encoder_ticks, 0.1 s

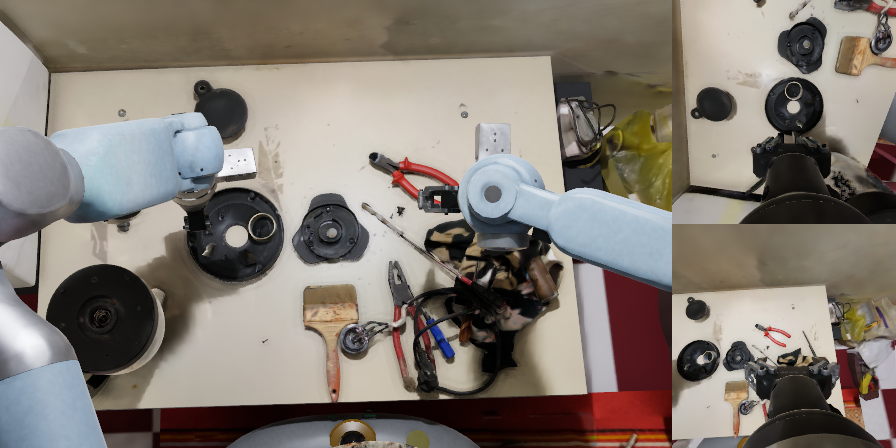R joints 14 40 -69 108 138 -18 66, 460 -182 171, 26 -2 -96, -6 -100 0, 103. L joints -38 -71 122 -78 -69 31 24, 474 226 68, -2 11 -99, -99 -15 0, 20. Camera 107 19 1343, 27 -1 -96, -4 -100 0
2213,2507,1263,3272,3614,1840,2797,103,1612,1243,3436,1162,1259,2404,2323,20

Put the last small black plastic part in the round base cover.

2213,2507,1263,3272,3614,1840,2797,104,1601,1283,3436,1157,1180,2414,2292,21
